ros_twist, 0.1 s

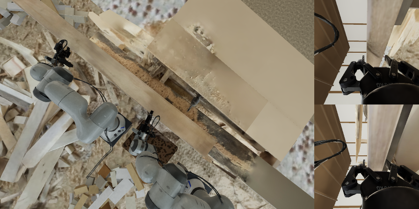R 245 217 25, 97 23 -1, -1 0 -100, 75. L 240 1145 22, 94 33 0, 0 -1 -100, 76. Camera 196 127 1094, 11 9 -99, 63 -78 0

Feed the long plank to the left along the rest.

right_twist: {linear: {x: 0.007, y: -0.120, z: 0.001}, angular: {x: 0.00, y: 0.00, z: -0.40}}
right_gripper: {position: 0.075}
left_twist: {linear: {x: -0.002, y: -0.085, z: 0.007}, angular: {x: 0.00, y: 0.00, z: 0.00}}
left_gripper: {position: 0.075}
